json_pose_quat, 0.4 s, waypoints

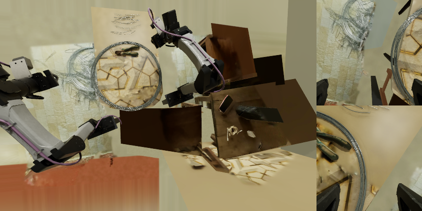R 377 -247 177, 52 21 -83, 34 -94 -3, 61. L 275 351 297, 43 -2 -90, -1 -100 2, 90. Camera -9 -9 875, -1 -14 -99, -36 -92 13
{"right": {"position": [0.377, -0.247, 0.177], "rotation": [0.065, -0.942, -0.161, -0.287], "gripper": 0.061}, "left": {"position": [0.275, 0.351, 0.297], "rotation": [0.012, 0.975, -0.005, 0.220], "gripper": 0.090}}

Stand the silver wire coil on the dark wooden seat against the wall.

{"right": {"position": [0.422, -0.200, 0.044], "rotation": [0.116, -0.885, -0.287, -0.347]}}
